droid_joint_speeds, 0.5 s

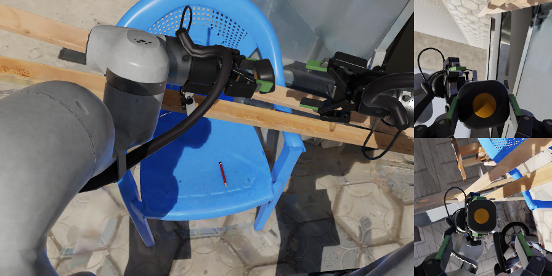R joints 26 -53 -40 -164 62 132 -9, 396 -202 455, 43 88 -20, -27 -9 -96, 91. L joints 20 -11 -46 -133 -95 116 -74, 430 -127 443, 0 -95 -31, 96 9 -27, 70. Camera -13 57 1024, 46 -8 -88, -9 -99 5

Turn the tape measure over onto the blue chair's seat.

[0.00, 0.00, 0.00, 0.00, 0.00, 0.00, 0.00, 0.00, -0.01, -0.01, 0.01, -0.01, -0.01, 0.00, 0.00, 0.67]
